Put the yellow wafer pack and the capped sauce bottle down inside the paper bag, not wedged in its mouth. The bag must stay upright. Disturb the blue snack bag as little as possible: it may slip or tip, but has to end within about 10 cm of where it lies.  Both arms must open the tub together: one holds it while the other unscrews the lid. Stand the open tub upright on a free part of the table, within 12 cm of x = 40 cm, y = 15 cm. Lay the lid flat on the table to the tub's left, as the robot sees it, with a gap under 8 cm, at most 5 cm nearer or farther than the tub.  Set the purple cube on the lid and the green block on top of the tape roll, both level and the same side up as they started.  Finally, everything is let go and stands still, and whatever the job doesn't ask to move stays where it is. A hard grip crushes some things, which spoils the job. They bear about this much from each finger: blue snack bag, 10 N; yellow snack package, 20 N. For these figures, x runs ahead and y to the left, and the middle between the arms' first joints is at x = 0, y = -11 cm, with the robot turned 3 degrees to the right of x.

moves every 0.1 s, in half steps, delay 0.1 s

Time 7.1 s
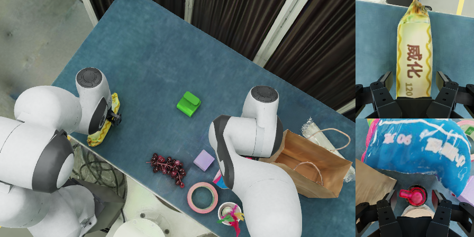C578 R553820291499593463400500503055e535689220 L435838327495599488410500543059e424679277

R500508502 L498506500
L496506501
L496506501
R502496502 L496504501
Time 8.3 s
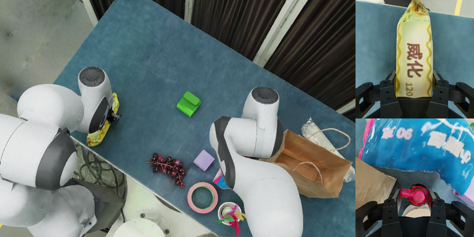C578 R553822291499593464400500504040e535690221 L435839327492599487410499543048e425680278

R496428499500500500479 L549368489491494493500
R494406497500500500479 L576352483485490492500
R490390497 L600352478479486495500
R484384498 L618360474475484497500
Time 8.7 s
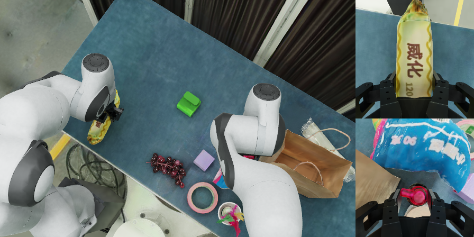C578 R555815292501593464400502504040e533688218 L439825327490597478408500539048e416676270

R478374503501498506490 L629372470470482500500
R477366509499498508490 L629380470466482503500
R478360513501500508490 L623386473464482505500
R478356513503500508490 L618390480465482507500
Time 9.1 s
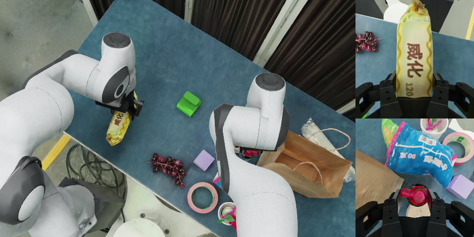C578 R554798294502593464400504505040e529684213 L458807323493592461405506530048e414676266

R481348509507504507490 L615396484465482507500
R484340500511510507490 L613398486463482509500
R487332494515514506490 L612398489463482509500
R492328487517516504490 L612396491463482511500
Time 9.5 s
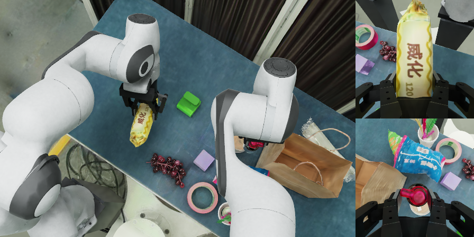C578 R554780297501594466400505508040e525681208 L474795319496584446403509521048e421677269

R502328482519520503490 L612392491463482511500
R507332479521522503490 L612390491463482511500
R532352467525526503490 L610386491463482511500
R557370458527530502490 L608384491463482511500
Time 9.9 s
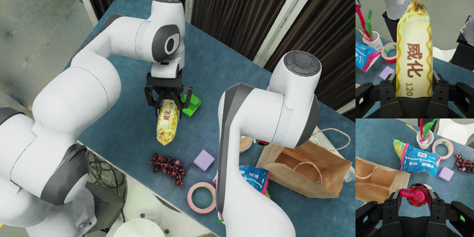C578 R557755296501597475402505518040e519677199 L492782316499571429401509510048e432680275

R568418452523528503490 L592392495467484511500
R572456450519524503490 L576400498473486510500
R566486455517520504490 L564408499477488509500
R542502470515512506490 L541422502483490506500
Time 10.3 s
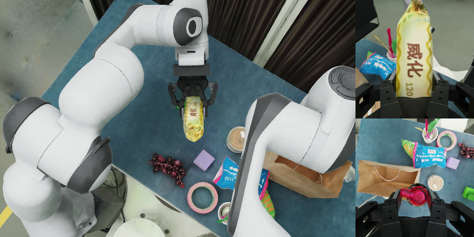C578 R570738290501599486406506534040e516676191 L510770313504557418400506500048e442686281

R538516471515508506490 L536420501483490506500
R534520471515504504490 L535418501483490506500
R532518469515504504490 L534418499485490506500
R528516470513502504490 L530422500487492506500
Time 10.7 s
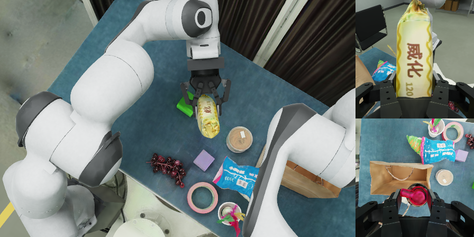C578 R582740286501600491410505542040e517675190 L520762312507547412400504494048e447690284

R519510473513502504490 L522430499489494506500
R509506479513500504490 L514434500491496505500
R502504482511498505490 L508440501493496505500
R496502484511498505490 L504442501495498505500
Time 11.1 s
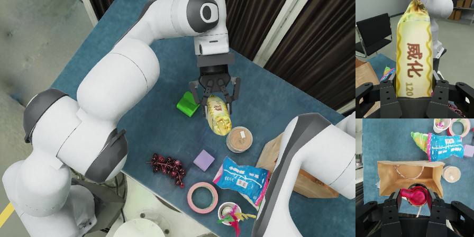C578 R589743283502600494411504546040e517675189 L526758311510542410400503491048e449692286

R494502487511498505490 L500444502495498505500
R494502487511496505490 L498444502497498505500
R494502487511496505490 L498444502497496505500
R494502487509496505490 L498444500497496505500
